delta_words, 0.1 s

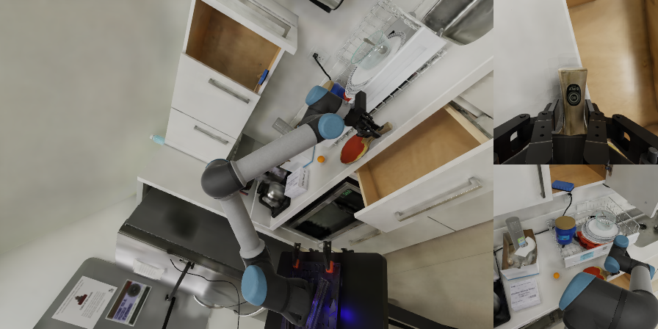R 99 514 768, 0 100 0, -66 0 -75, 31. Camera 551, -31 16 94, 45 89 0

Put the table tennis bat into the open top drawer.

R left 2 up 19 near 5 tipaway 0 close 30
